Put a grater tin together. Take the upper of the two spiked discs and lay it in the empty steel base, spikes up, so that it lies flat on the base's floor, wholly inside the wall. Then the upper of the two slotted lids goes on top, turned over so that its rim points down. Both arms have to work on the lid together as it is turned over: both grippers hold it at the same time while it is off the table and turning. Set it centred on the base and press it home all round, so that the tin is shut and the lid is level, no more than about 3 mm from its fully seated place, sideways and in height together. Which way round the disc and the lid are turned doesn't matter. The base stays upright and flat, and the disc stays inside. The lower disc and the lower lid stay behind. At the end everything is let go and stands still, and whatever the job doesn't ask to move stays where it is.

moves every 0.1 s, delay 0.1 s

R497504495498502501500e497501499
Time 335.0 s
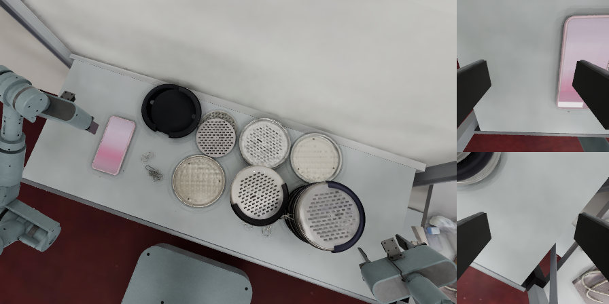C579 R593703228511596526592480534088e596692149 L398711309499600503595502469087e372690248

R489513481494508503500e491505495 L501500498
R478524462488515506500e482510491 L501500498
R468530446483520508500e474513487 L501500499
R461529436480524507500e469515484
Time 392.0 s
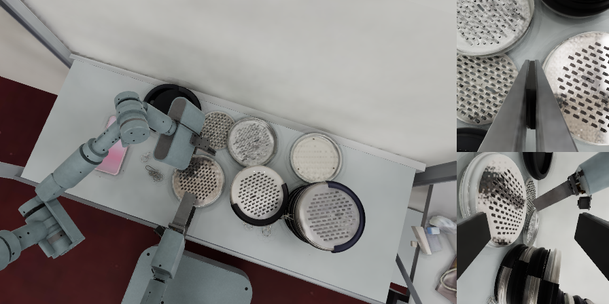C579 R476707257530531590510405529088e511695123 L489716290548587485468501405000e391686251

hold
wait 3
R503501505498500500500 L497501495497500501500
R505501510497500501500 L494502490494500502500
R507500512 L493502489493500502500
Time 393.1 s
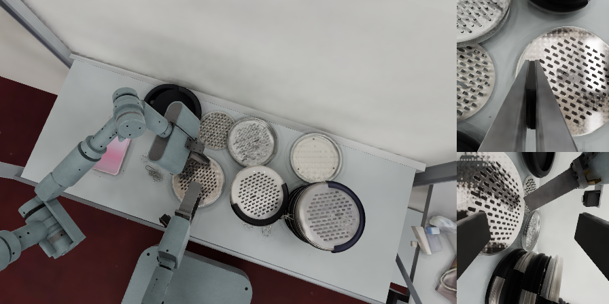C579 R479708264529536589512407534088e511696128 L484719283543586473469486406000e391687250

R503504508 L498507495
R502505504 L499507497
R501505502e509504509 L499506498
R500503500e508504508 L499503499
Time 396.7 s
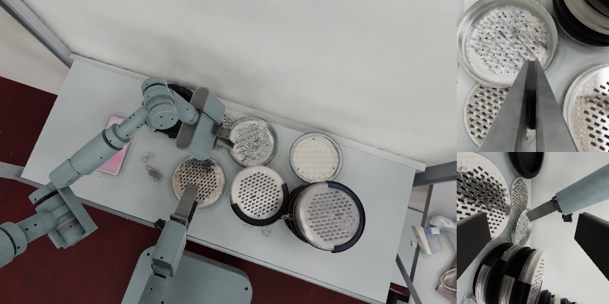C579 R478697260529536588512407534088e513697132 L502716295547587483469498405000e401678257

L502499501501500499500
L502499502
L502501501
L502500501
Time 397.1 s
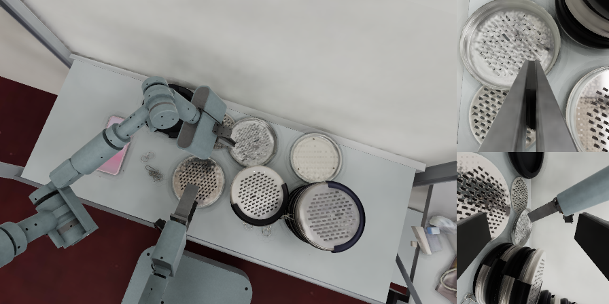C579 R478697260529536588512407534088e513697132 L502715296547586484469499405000e402678257

L502500502
L502500502
L502499501501500500500
hold
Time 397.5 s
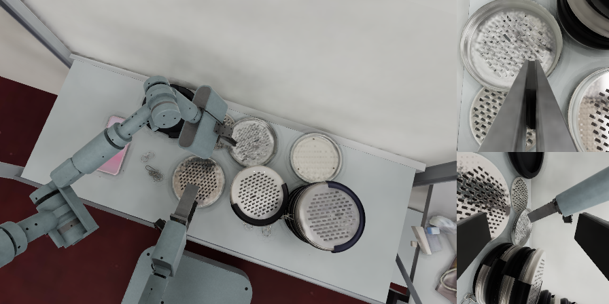C579 R478697260529536588512407534088e513697132 L503715296547587484469499405000e402678257

hold
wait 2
L504503502
L509506504
L511507504
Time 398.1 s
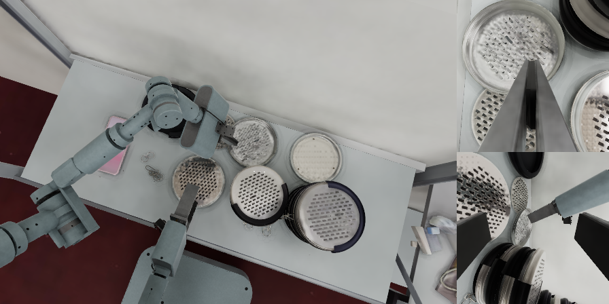C579 R478697260529536588512407534088e513697132 L505717297547587484469500405000e403677258

L512506504
L512506505
L511506505
L510507504
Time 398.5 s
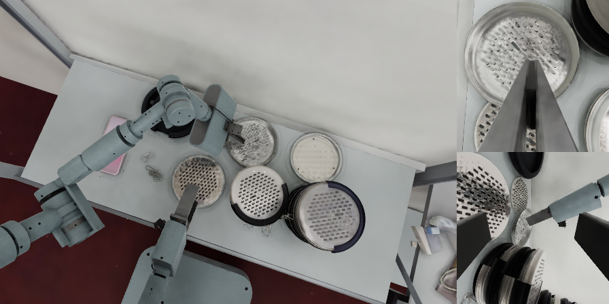C579 R478697260529536588512407534088e513697132 L510719299547587484469500405000e407675258

L510507504
L507508503
L504508502e499496505
L503508501e498498504
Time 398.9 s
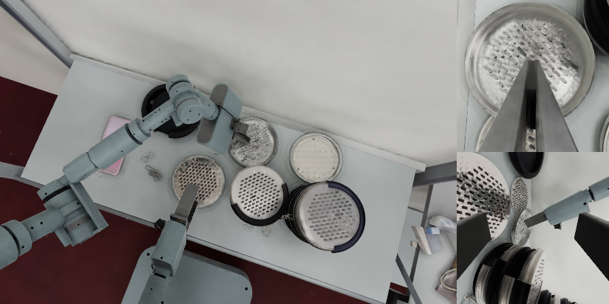C579 R478697260529536588512407534088e513697132 L514722300548586484469500405000e409673259

L502508501
L504508500
L507507499
L509505499
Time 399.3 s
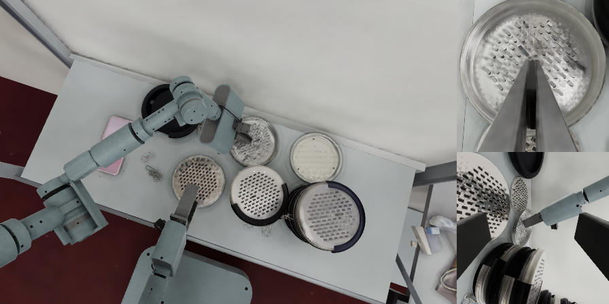C579 R478697260529536588512407534088e513697132 L516725301548586485469501405000e410672260

L510505499
L511504498
L511502498
L510501498
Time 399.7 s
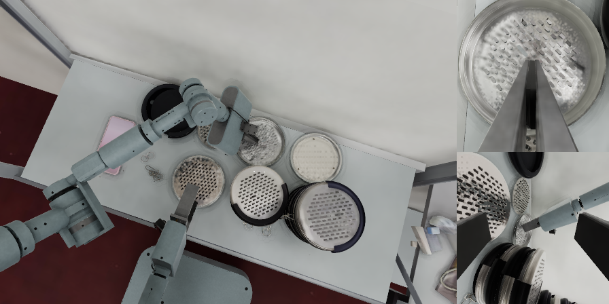C579 R478697260529536588512407534088e513697132 L520726301548586485469501405000e415670258

L511500497
L507495497
L503490498
L500488499500500500514
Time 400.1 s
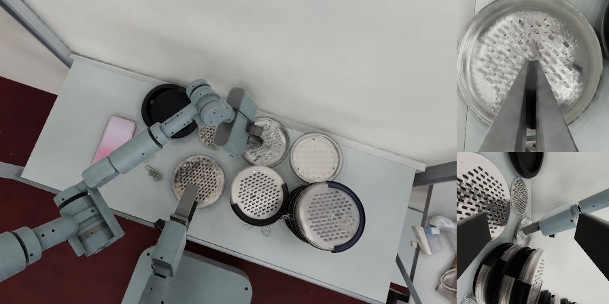C579 R478697260529536588512407534088e513697132 L522725300547587485469500405000e420669255

L498487498500500500506
L494489498500500500504
L492490498
L491490498500500500511e484504510
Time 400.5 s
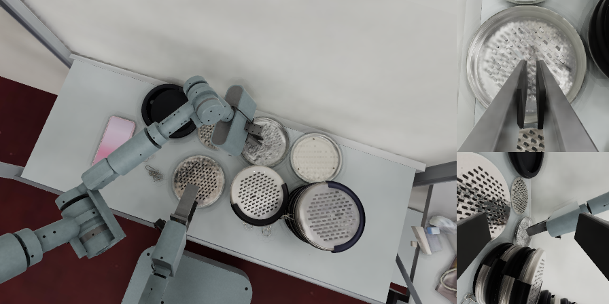C579 R478697260529536588512407534088e513697132 L520720299547587484469500405011e419670254

L491490497500500500508e482503512
L489491499501500500512
L490490498501500500509
L491491497500500500511
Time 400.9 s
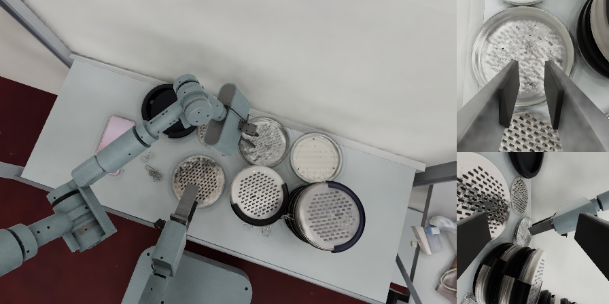C579 R478697260529536588512407534088e513697132 L517715297547587485469500405028e414672257

L491491498500500500509e487501508
L491491497500500500511e486501509
L489491498500500500509
L494494499
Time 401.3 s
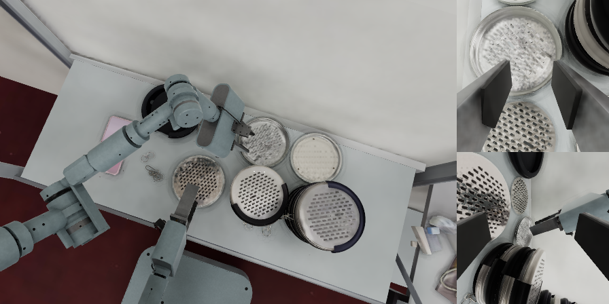C579 R478697260529536588512407534088e513697132 L513711296547587484469500405044e410673258

hold
hold
hold
hold
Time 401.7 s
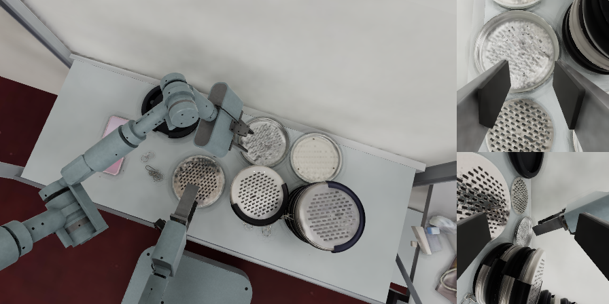C579 R478697260529536588512407534088e513697132 L513710296548586485469501405044e410673259

hold
hold
hold
hold
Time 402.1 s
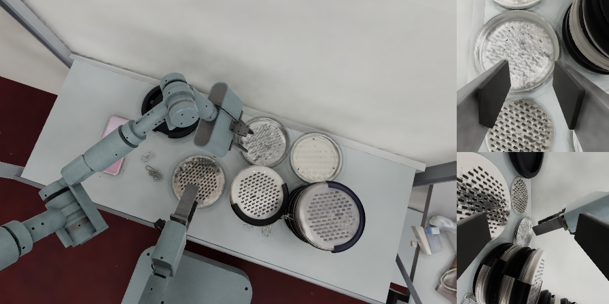C579 R478697260529536588512407534088e513697132 L513710296548586485469501405044e410673259

hold
hold
hold
hold
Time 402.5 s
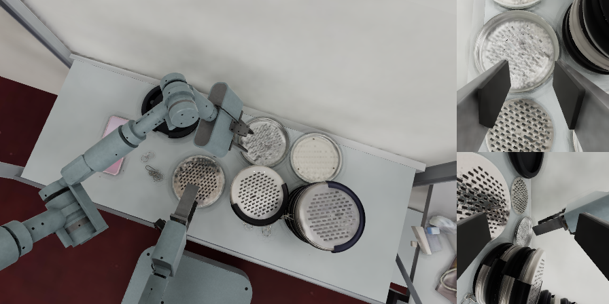C579 R478697260529536588512407534088e513697132 L513710296548586485469501405044e410673259

hold
hold
hold
hold
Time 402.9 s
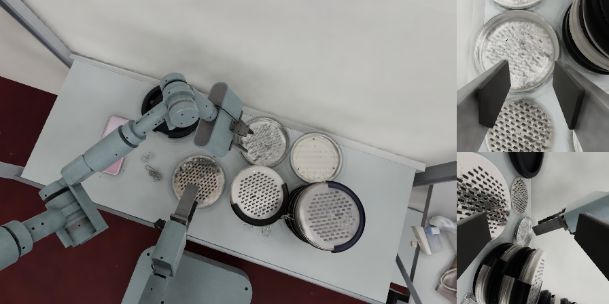C579 R478697260529536588512407534088e513697132 L513710296548586485469501405044e410673259

done
